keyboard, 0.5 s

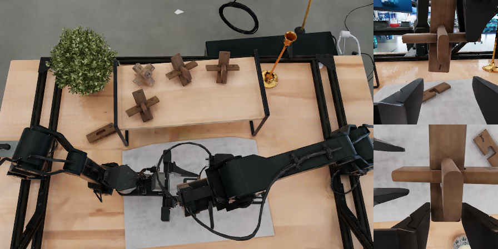R 88 767 99, -3 100 3, 100 3 -1, 28. L 31 812 129, 100 0 -1, -1 1 -100, 45. Camera 926, 1 94 35, 100 -1 0

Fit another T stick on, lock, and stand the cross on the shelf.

R> d2 r6 w8 i1 q5 x28 L> a29 f2 s8 i1 e2 j2
